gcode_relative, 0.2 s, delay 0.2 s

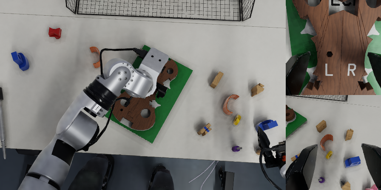R 280 -295 171, 80 31 -51, 36 -93 0, 59. L 350 -1 50, 25 -8 -96, -30 -95 0, 74. Camera 144 -33 823, 22 5 -97, 21 -98 0

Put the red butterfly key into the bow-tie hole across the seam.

T1 G91 G1 X0.0 Y0.0 Z0.0 A0.0 B0.0 C0.0 S59.9
T2 G91 G1 X-0.7 Y3.8 Z14.2 A-0.1 B-0.1 C0.3 S75.2
